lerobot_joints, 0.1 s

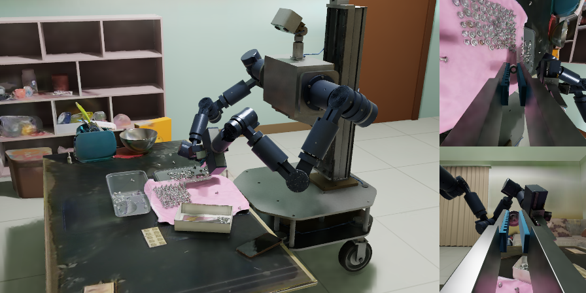R joints 148 -81 -26 48 -131 -79 27, 361 6 208, 4 88 47, 100 -4 0, 12. L joints -121 -86 127 -107 -50 85 -57, 447 98 173, 11 -73 -67, -3 -68 74, 9. Camera 958 1674 848, -33 -88 -34, -94 35 0
{"right_j1.pos": 147.5, "right_j2.pos": -81.2, "right_j3.pos": -26.2, "right_j4.pos": 48.3, "right_j5.pos": -131.0, "right_j6.pos": -79.3, "right_j7.pos": 26.8, "right_grip.pos": 13, "left_j1.pos": -120.8, "left_j2.pos": -85.8, "left_j3.pos": 127.5, "left_j4.pos": -107.4, "left_j5.pos": -50.2, "left_j6.pos": 84.7, "left_j7.pos": -57.4, "left_grip.pos": 10}

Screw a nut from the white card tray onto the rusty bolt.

{"right_j1.pos": 147.5, "right_j2.pos": -81.2, "right_j3.pos": -26.2, "right_j4.pos": 48.3, "right_j5.pos": -131.0, "right_j6.pos": -79.3, "right_j7.pos": 26.8, "right_grip.pos": 0, "left_j1.pos": -119.3, "left_j2.pos": -82.1, "left_j3.pos": 128.9, "left_j4.pos": -113.4, "left_j5.pos": -58.7, "left_j6.pos": 79.5, "left_j7.pos": -66.5, "left_grip.pos": 0}
